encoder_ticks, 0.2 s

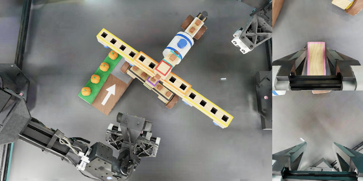R joints -42 -30 47 0 59 1, 155 -286 158, 15 18 -97, 74 -67 -1, 49. L joints -28 38 -1 44 69 -126, -91 2 30, 63 -20 -75, -25 -97 5, 30. Camera -167 -22 774, 25 5 -97, 3 -100 -4
1574,1712,2581,2053,2724,2057,49,1728,2483,2031,2552,2830,609,30

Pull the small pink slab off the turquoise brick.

1573,1719,2584,2055,2728,2050,50,1730,2497,2041,2550,2832,608,0
